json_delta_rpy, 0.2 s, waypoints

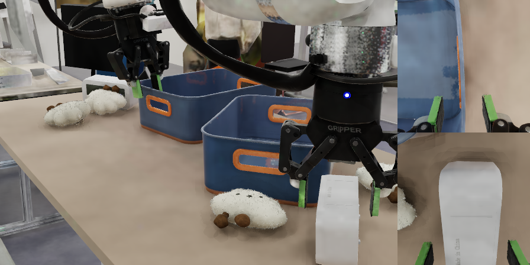R 480 -370 56, 0 -1 -100, 67 -74 0, 73. L 506 176 89, 11 -19 -98, -98 -17 -8, 41. Camera 34 -756 327, 51 80 -30, 84 -54 1

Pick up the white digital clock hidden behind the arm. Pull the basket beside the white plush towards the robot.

{"right": {"position": {"x": 1.0, "y": 0.5, "z": -2.9}, "rotation": {"roll": 0.3, "pitch": -0.5, "yaw": 0.0}, "grip": 0.40}, "left": {"position": {"x": 0.8, "y": -2.2, "z": -1.9}, "rotation": {"roll": -0.4, "pitch": 0.2, "yaw": 0.0}, "grip": 0.02}}
